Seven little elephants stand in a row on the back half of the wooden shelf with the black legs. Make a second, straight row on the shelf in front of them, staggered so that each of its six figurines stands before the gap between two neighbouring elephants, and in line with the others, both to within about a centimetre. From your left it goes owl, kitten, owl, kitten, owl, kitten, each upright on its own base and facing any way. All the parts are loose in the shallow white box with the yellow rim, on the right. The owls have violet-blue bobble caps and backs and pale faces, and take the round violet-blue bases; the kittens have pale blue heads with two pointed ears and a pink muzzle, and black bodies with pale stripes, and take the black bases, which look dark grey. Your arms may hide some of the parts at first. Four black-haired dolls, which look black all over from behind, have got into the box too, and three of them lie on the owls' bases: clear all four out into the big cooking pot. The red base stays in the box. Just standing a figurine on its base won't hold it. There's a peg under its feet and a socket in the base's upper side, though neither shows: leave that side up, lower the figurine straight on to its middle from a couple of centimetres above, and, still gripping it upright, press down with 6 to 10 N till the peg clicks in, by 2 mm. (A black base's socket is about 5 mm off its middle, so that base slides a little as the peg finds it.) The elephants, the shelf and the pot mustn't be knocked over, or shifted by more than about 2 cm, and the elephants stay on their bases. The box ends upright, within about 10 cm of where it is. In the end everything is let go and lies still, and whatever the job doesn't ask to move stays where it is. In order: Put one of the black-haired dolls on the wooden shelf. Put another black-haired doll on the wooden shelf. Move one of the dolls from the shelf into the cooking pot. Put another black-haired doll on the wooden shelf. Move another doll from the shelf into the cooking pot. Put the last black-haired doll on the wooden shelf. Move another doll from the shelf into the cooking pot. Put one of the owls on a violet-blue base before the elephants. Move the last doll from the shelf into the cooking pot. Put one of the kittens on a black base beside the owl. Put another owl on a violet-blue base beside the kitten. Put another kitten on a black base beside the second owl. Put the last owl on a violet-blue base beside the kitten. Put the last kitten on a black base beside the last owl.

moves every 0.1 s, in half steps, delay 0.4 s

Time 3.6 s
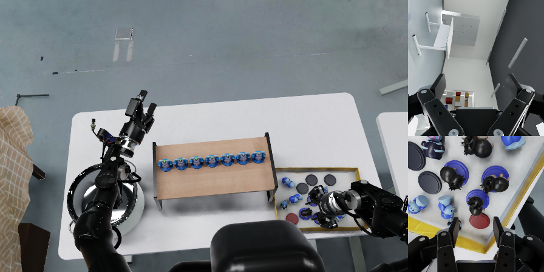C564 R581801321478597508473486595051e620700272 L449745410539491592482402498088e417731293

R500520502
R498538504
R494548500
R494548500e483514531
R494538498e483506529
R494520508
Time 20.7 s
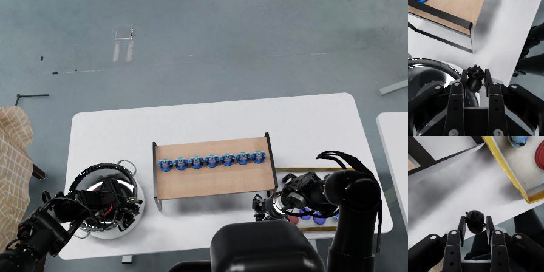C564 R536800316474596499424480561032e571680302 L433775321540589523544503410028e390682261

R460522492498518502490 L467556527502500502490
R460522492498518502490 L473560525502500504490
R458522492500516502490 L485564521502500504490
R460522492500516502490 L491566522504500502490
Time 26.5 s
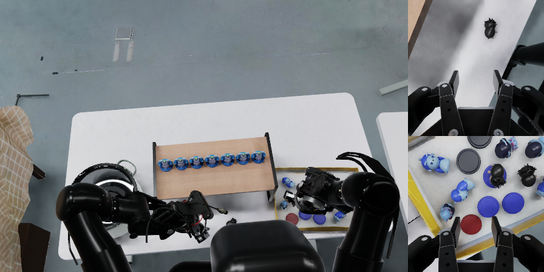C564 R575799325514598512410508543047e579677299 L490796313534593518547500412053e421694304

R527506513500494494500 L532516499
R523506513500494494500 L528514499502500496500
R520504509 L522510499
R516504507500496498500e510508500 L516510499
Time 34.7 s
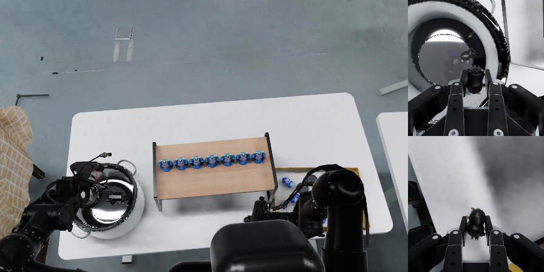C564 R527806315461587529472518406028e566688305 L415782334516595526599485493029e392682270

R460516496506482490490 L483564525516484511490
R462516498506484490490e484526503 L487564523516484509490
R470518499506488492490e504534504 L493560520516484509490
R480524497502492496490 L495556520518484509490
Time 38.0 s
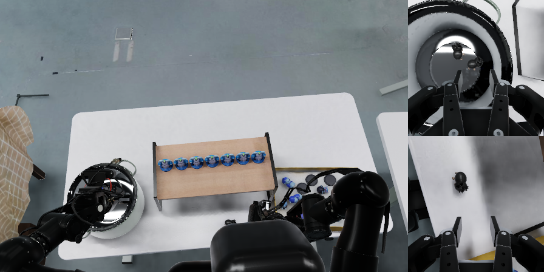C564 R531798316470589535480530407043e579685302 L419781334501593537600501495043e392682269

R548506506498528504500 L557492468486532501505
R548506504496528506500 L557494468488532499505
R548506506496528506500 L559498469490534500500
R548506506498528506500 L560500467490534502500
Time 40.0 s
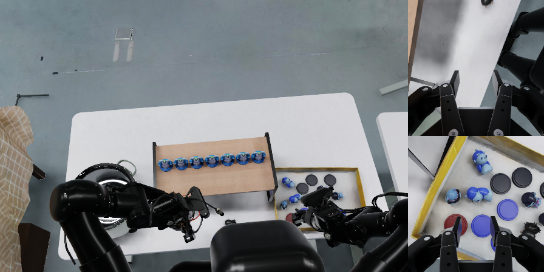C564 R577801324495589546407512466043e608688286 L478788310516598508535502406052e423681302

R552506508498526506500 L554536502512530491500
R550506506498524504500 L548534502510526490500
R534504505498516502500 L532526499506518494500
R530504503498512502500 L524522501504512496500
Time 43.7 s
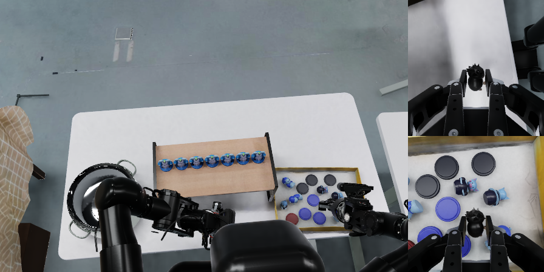C564 R602806329507590542401503512030e614691279 L507805314538591517488523403030e438703310

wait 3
R482484497500494500490 L484490497496494504490
R462468494500486500490 L466480495492488508490
R446456498500482502490 L454472496492482510490
R444452498500482500490 L446468496492480510490
R466468501502490500490 L466478499494488506490
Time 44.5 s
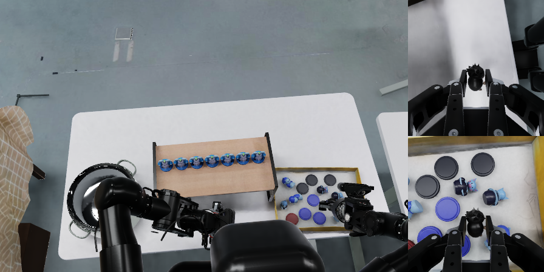C564 R602806328508590542401503512030e614691279 L507805314538591517488523403030e438702310

R464470500502488502490 L464478502494486506490
R452464496500484500490 L450472500492480508490
R462472500502488500490 L466478503496488506490
R460476500502486500490 L466478503496488506490
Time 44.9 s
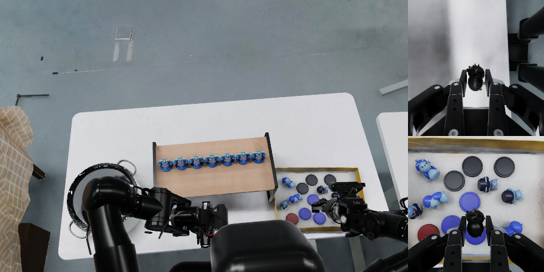C564 R592798327503591542400503500030e614685277 L497800312529595515500516401030e432697309

R448474494500482500490 L450472500492480508490
R436480495502478502490 L440466505492476508490
R440492497502478500490 L440466507492478508490
R442504493500478500490 L440468507494478506490
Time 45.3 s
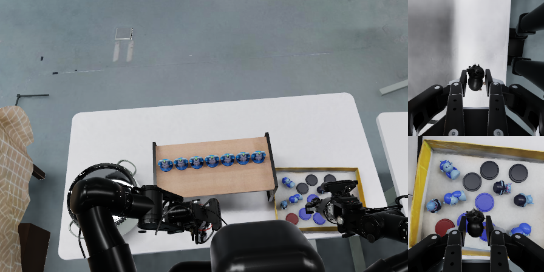C564 R585792326499591542400503491030e613682276 L489795312523597513509511401030e426692307

R442510493500476500490 L438468509494476504490e469452469
R444518490498476500490 L434472507494476504490e472452465
R442520489498478502490 L433470513498478506490
R442520489500478502490 L435474511498478504490
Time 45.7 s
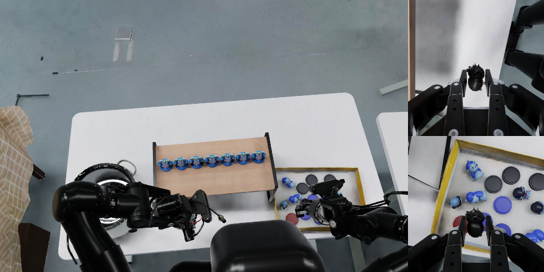C564 R574789325493590542403503477030e611681279 L477789312516598509524505403030e419686302

R444520490500478500490 L435476511498476502490
R444520490498478500490 L433478511498476502490
R444520492498478500490 L433480513500476500490e472474455
R444520490498478500490 L431482517502476500490e476474455
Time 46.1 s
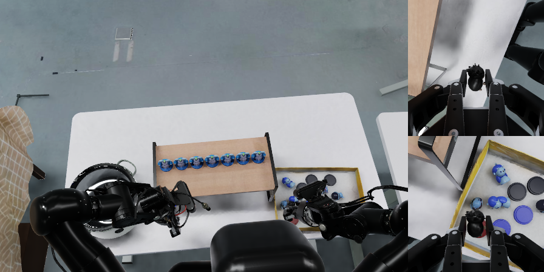C564 R563792323486590541408503461030e606682285 L464783313511599508540503408030e412678295

R442520489500476500490 L429482519504476502490
R442518489500476502490 L431488519506476502490
R442518489498478502490 L431492519506476500490
R444520490498478500490 L431496519506474500490
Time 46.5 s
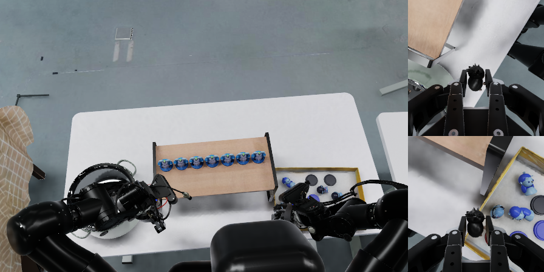C564 R554795322481590538414503449030e601685291 L453779315510599507553501415030e406674287

R442520487498478500490 L429500519508474500490e482498465
R442520487498478500490 L431508519510476502490e485498471
R442520489500476500490 L431510521510476502490
R442520487500476502490 L435518521510476502490
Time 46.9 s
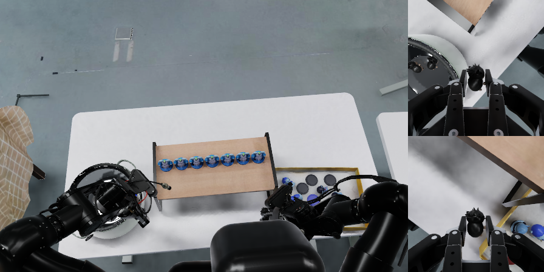C564 R542799321474590534424503435030e594688297 L437776319507599513568505426030e399673277

R442518487498478502490 L433526521512476505490
R444518488498478500490 L439534517512476505490
R442518489500478500490 L441538515512476505490
R442520487500478500490 L445546516512476505490
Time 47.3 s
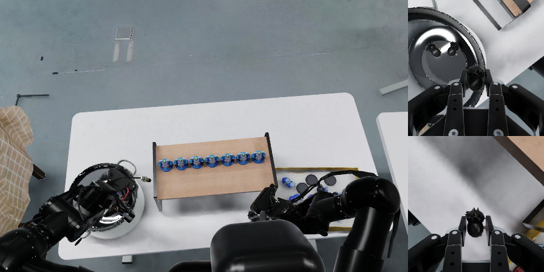C564 R531803319469590530436504424030e586692302 L424777324503598521579511440030e396674271

R443520485498478500490 L447550514512476505490
R445518486498478502490 L455556512512478507490
R444518490500478502490 L459560512512478507490
R450520490498480500490 L466564511514480505490
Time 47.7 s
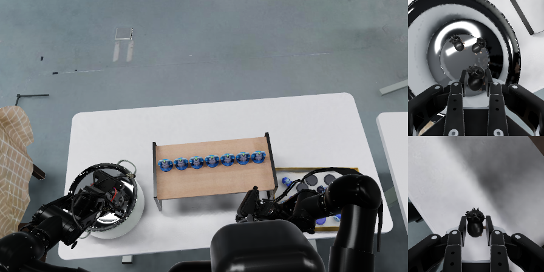C564 R520806318465590525448504415030e578695305 L412783329496595532588519456030e394677271

R450520488498482500490e478534503 L470564511514480505490
R460522490500486500490e490540502 L476562507514478505490
R470528489498490502490 L482558509516480505490
R482520489498494502516 L492538500508490502516
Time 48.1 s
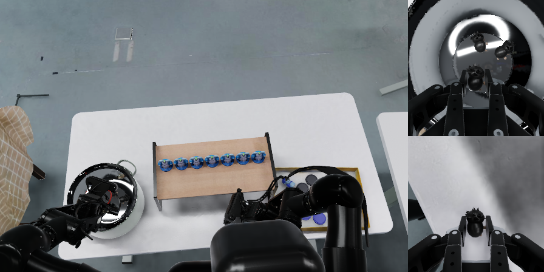C564 R511809316462590520460504408030e570699306 L404792333487591539593525472030e395682276

R492508494498498500516 L500516494500498502516
R498502496498500500512 L500502500500500500513
hold
hold
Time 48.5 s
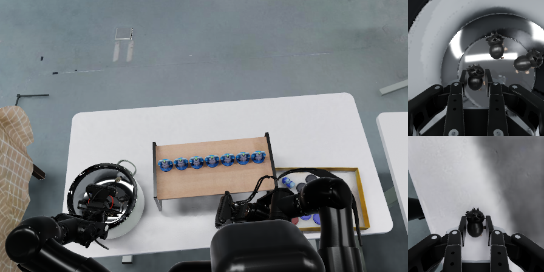C564 R503814315460590516471504404031e566705307 L398805336477585548595530491031e397692283

hold
hold
R506468496 L505456488
R512434495 L509410476
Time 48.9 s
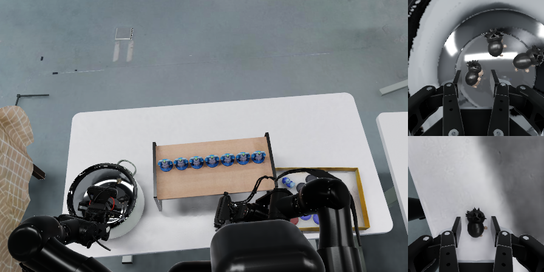C564 R503814315460590515471503404044e566705307 L398806336477585548595531491045e397692283

R542420504e564438491 L511386476
R570422509e585434480 L513384479
R552454510 L508430490
R519482513 L504476502
R504496502
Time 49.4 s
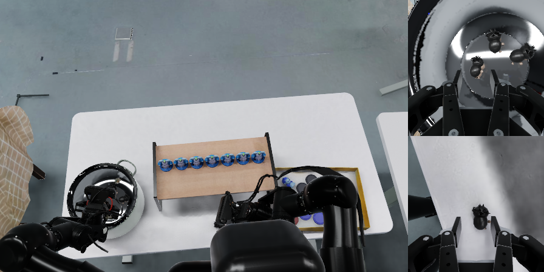C564 R505806313460591513472502404044e569700306 L399794332477585547595531491045e394686277

hold
hold
hold
hold
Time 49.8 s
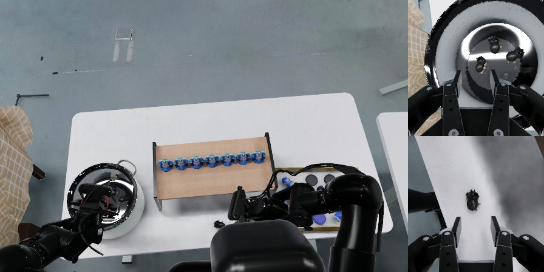C564 R512799314460590514471502404044e579693304 L400783331477584548595531492045e391681265

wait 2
R502472502500512500500 L514496495492508500500
R504444504500524502500 L528490489484516499500
R502428506500528504500 L540486492484518497500
R506426506500530502500 L542484492484520495500
R504440506500522502500 L534488493486516495500
R508442508500524502500 L536488494486518497500
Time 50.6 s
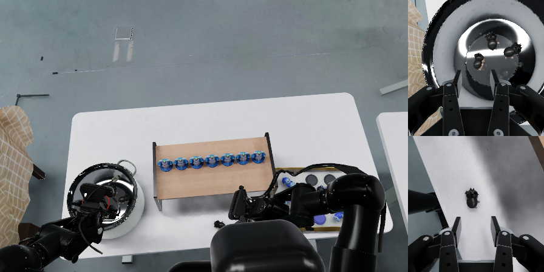C564 R513795314461591517465502406044e580691303 L402783329479587545594530486045e391680265

R514434511500534502500 L545488486482524497500
R508452508502522502500 L532490493488516497500
R515466513502522502500 L532492493488516497500
R531466513500534502500e507458476 L545494484482524495500
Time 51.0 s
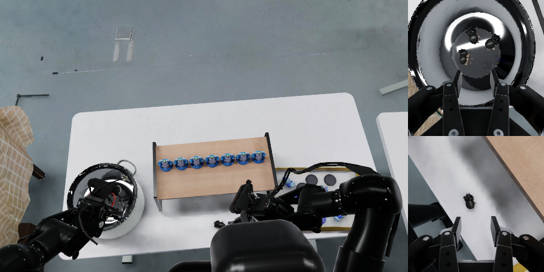C564 R514782314464590523447500415044e584683300 L410781325486592536592525471045e392678265

R543474522500540504500e507456472 L553492482482528495500
R551486526502538502500 L551494480482528495500
R553494526500538502500 L551500478484528497500
R555498522498538504500 L549502480486528497500
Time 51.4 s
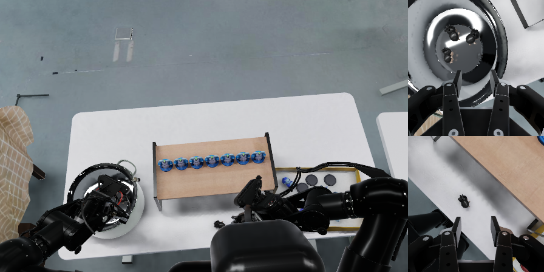C564 R518774315469591529430499428044e587677296 L417780322493596526587518455045e393677268

R557498523498540504500e507476480 L553506478486530497505
R557500521498540502500e497470480 L551508476486530497505e538478546
R551492526502538500500 L551510476488530497500e544478548
R553496524500538502500 L549510480490528500500
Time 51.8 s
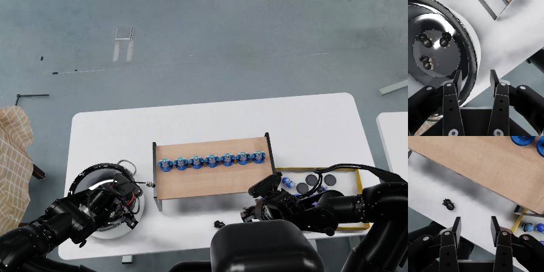C564 R529771320477590537413498451044e590671291 L428779317500599514577509437045e397674273

R555498522498538504500 L551514480492528500500
R557498525500540504500e497480486 L553518480494530498500
R559500525500542502500e487474487 L555520480494530498500
R551492528502538500500 L553520482496530500500e546504544
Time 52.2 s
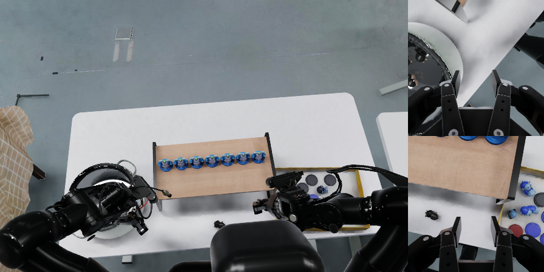C564 R540771324487591540403496478044e592668288 L438781312504600504562501422049e403671282

R553496526500538502500 L555522484498530498500
R557498525498538502500 L553522486500528498500
R555504524498540502500e486486497 L555524488502528498505
R551508522500540504500e476484505 L554524490504530496505
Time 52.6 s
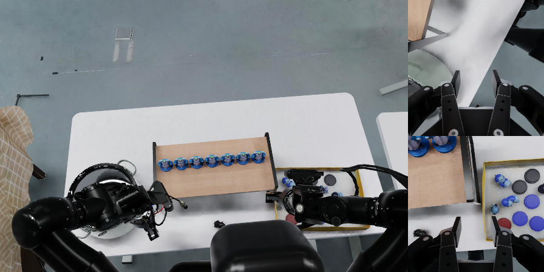C564 R553771328498591541400494508044e593666285 L448784309505600500545498411049e411672290

R535514522502536502500 L554524490504530496500
R525526515500538500500 L554524492506528494500
R516548505498538502500 L556524494508528492500
R508560502496538502500e460532546 L554526494508528492500
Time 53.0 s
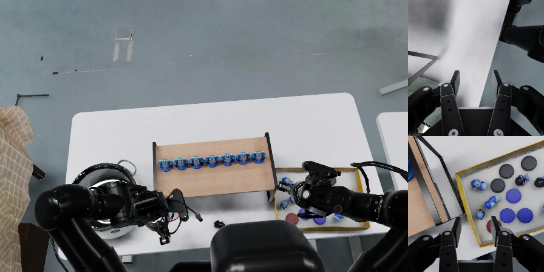C564 R564772332508592538407493537044e594665285 L459789307506600501526499403052e419674297

R504566498496538502500e452536548 L554526496510530492500
R502562502498534500500 L554524498510528490500
R502568496496534502500 L556524500511526488500
R502566498496532502500 L550522502510524490500
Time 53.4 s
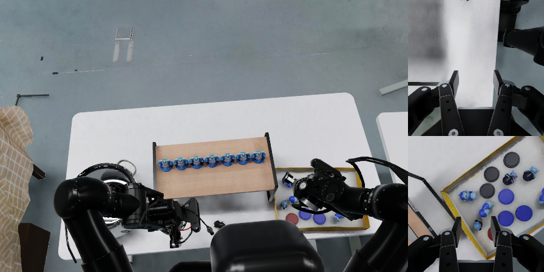C564 R569778335517592535422491562044e590669290 L469793307510599505505505400053e426679303

R500550496498522500500e469534527 L536516502508518492500
R498538498498516500500e465522518 L532514501506512494500
R500530502500510500500 L530514503504510496500
R500528502500508502500 L530514501504508496500
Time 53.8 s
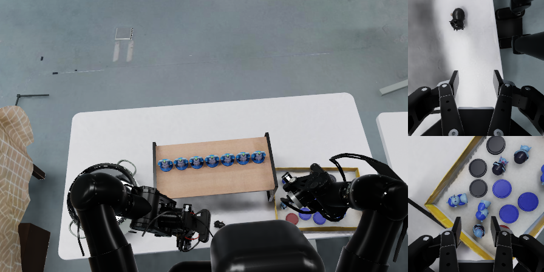C564 R571791335525593528441491581044e584677298 L480798308518598511486514402053e432684307

R500526498498508500500 L526510501502506496500
R498520500500508500500e474508509 L522508501502506496500
R498516498500506500500e470504509 L518506503502506496500
R496512504500504500500 L518506501
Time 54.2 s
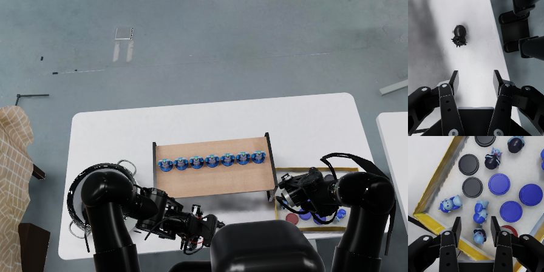C564 R571798335527593524451492587044e579683301 L486801309523596514478519404053e436687309

R496512506 L516508501502504498500
R500516500500504500500 L518508499502506498500
R498512498e478502505 L512506499
R496506500e478498503 L506502498
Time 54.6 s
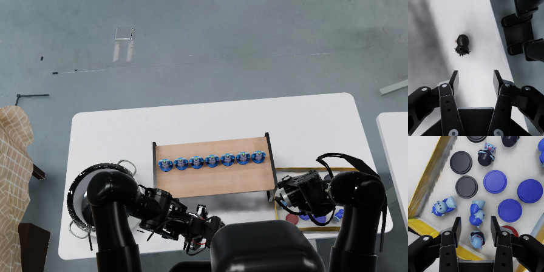C564 R571802335528593522456492590044e576685303 L490802309526595515474522406053e438689309

R496498506 L504500498
R496498506 L504500498
R498500504 L504500498
R498500504 L504500498
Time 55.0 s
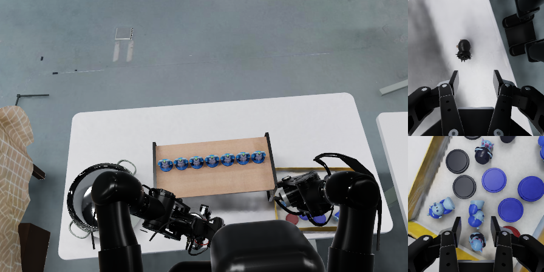C564 R572804334529594520459493591044e574687304 L492803310526595516472523407053e440690310

hold
hold
hold
hold
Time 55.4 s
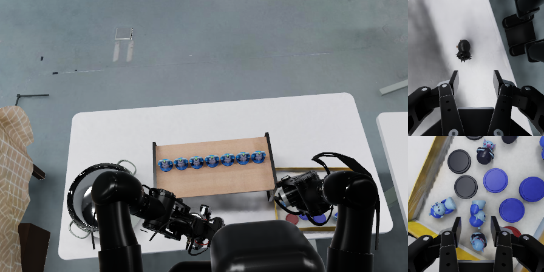C564 R571804335529593521459493591044e573686304 L492803310527595515472523407053e440690310

R498510500 L512514507
R498522500 L525526513
R500530496 L531532513
R500530496 L531532513
R500530496 L531532513e514542503
R500530496e484522505 L531532513e510546500
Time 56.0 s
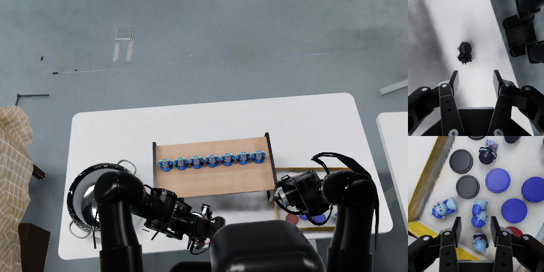C564 R571805336529593522458492591044e573687304 L494805311527595515472523407053e442692310

R500526494e484518505 L522526507
R500520496 L514520505
R502512496498502500468 L506510502500500498460
R502506496498502500468 L502504500500500498460
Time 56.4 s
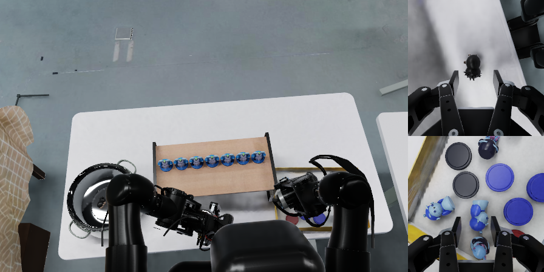C564 R571811336529593522458492591044e572692305 L500811314527595515472523407053e446699311

R502502496500502500479 L498500502500500500471
R502502496500500500483 L496500502500500502483
R502502496498500500483 L496500502500500502483
R502502496498500500483 L496500502502500500483
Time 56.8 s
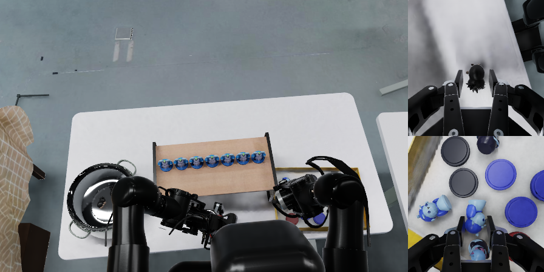C564 R571814336529593521459492591032e570695306 L503815315528595515472523407036e448703311

R502470496 L472462489
R502438496 L447426474
R502450506 L465444486
R502480508 L492480502e478490497
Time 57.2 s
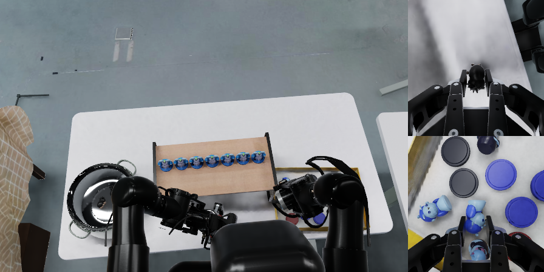C564 R571814336529593521459492591031e570694306 L503815315528595515472523407030e447702311

L502496502e490506500
hold
hold
hold
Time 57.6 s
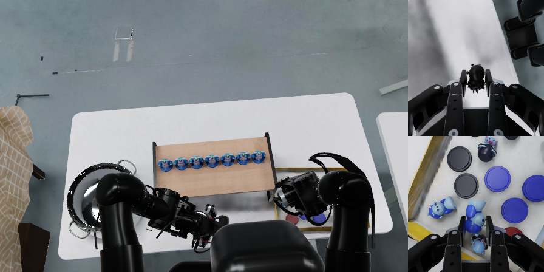C564 R571806335529593521458492591031e571688305 L497806312528595516472523407030e441695311

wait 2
R506498498504508508490 L482490499500500504490
R510498498507516514490 L464482498498502506490
R518498499511522519490 L450474500498506510490
R520500497511524523490 L440468501499506512490
R524500495511526525490e551494482 L438464503500506510490
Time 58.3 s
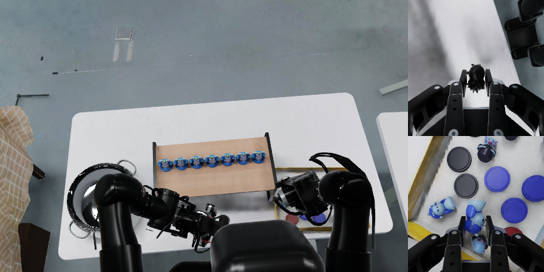C564 R571806335528594521459492591031e572687304 L496805311527595516472523407030e439695310

R524500497513526525490e549496482 L436466505500506510490
R524496499513524523490 L438466507500506510490
R524498497511526523490 L440466505500506510490
R524500497511526523490 L438466507500506510490
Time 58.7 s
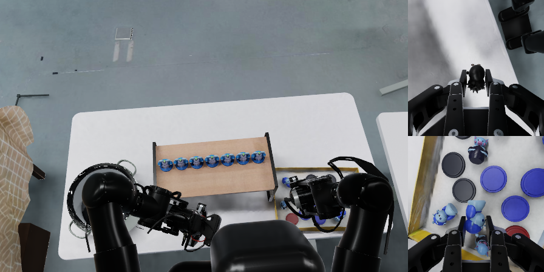C564 R574805335517595525475480595031e582687302 L486800310522597513467519408030e435687308

R524500497513526525490 L438466507498504510490
R522500495513526525490 L437464511498504510490
R522500495511526525490 L439464511500506510490
R518502495511526525490 L439466513500506510490
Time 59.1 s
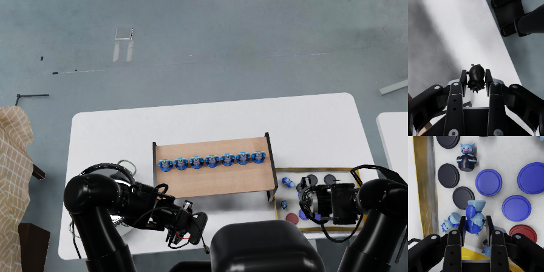C564 R578805335506595532497468595031e593687297 L474793311515598510461516409030e429678304

R518502497511528523490 L439468513500506508490
R514502495511526523490 L437470517500504508490
R510502494511526523490 L435470519500504510490e505460472
R512504493511526525490 L435472521500506510490e517460477
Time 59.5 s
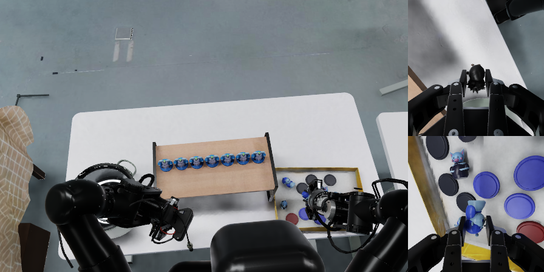C564 R581804336495591541520461590031e603689291 L461786312509599508455511411030e424669298

R510504494511524525490 L435472523500506510490
R514504495511526523490 L435478523500506510490
R514504495511526523490 L435480525500504510490e515480489
R514506493511526523490 L433488525500504510490e524484497
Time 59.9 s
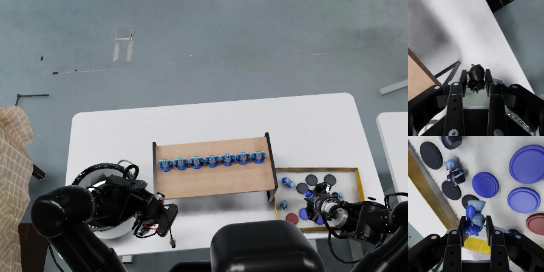C564 R582803336488585551543458580031e609693285 L448780314503600506451507413030e422663292

R514506495511526523490 L431492529501506512490
R512506493511526523490e519534473 L435504527500506510490
R512506493511526523490e519534473 L437514525498506510490
R517510489509526522490 L439530519498504510490e533520533
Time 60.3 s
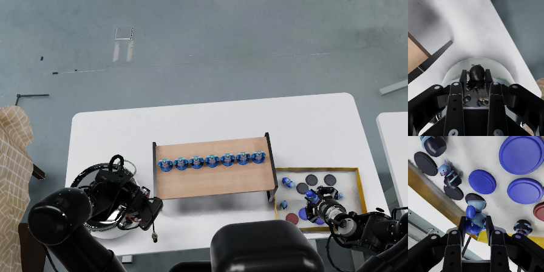C564 R583803336483577561563461567031e614697281 L435776318497600504446502416030e423659289

R514508491509524522490 L443538518498506510490e542524542
R510506492509524522490 L447546512497508514490
R510508492509524522490 L456554508497506512490
R508508492511524523490 L464560502496506510490
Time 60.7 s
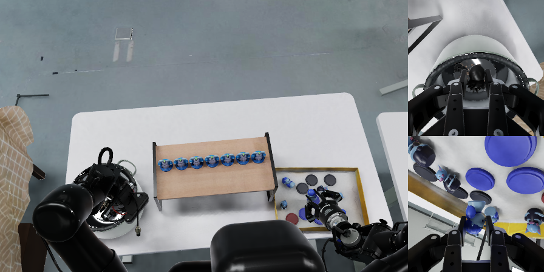C564 R585802336482568571581469550031e617704277 L423778324491600504442498418030e425660291

R508508492511524523490 L470564503498506510490e542556546
R506508492509524522490e505542474 L476566499498506510490e554560544
R506508492509524522490e507542468 L472564495495508514490
R513512487509526524490 L478562495495508512490
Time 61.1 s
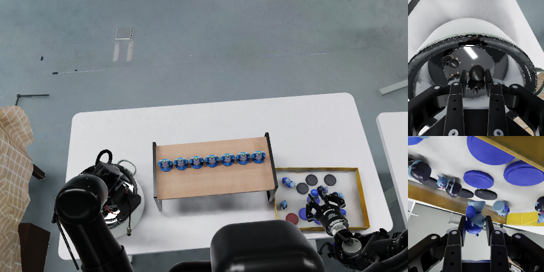C564 R587802337484559579591479535031e618709275 L414786326485599504439493421030e430666298

R513512487509528524490 L484558493496508510490
R502508492505516514490 L494534496498504506516e531538515
R498510492e503514484 L500510498500502502516e528516507
R500504498e505506484 L496498504500502502512
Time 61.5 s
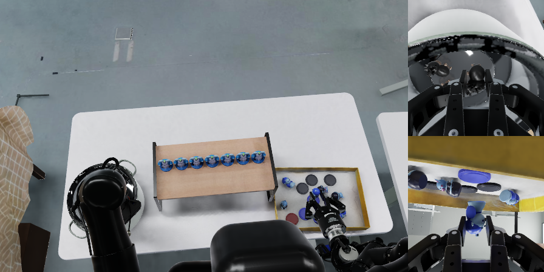C564 R588801337490548587599495514031e618717270 L408801327477597503436487424030e437679307

R504506492
R504504496
hold
hold
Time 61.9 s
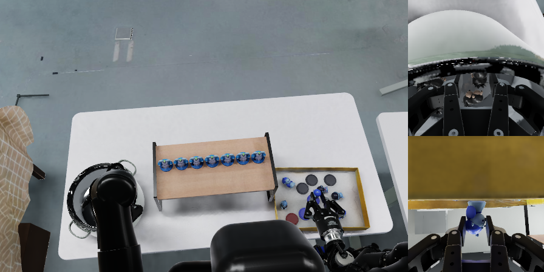C564 R589802336494543590600504505031e618722268 L407807326474597502435484426043e441686309

L504470500
L508440500
L510426502
Re507508472 L506452502e540466492
Re509510466 L508452502e546468490
